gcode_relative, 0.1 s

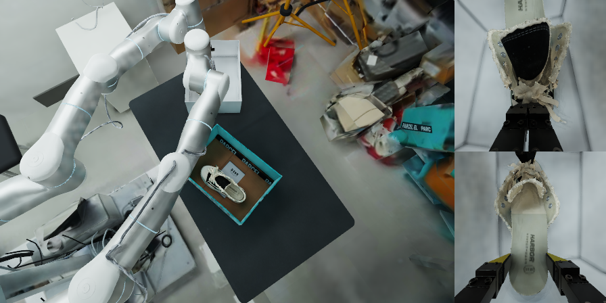R 843 397 125, -2 -4 -100, 86 -50 0, 56. L 945 573 65, 2 -32 -95, -85 49 -18, 0. Camera 615 -214 1309, 14 22 -96, 86 -50 0

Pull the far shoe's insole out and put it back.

T1 G91 G1 X2.0 Y3.2 Z-3.4 A0.5 B-0.5 C0.1 S14.9
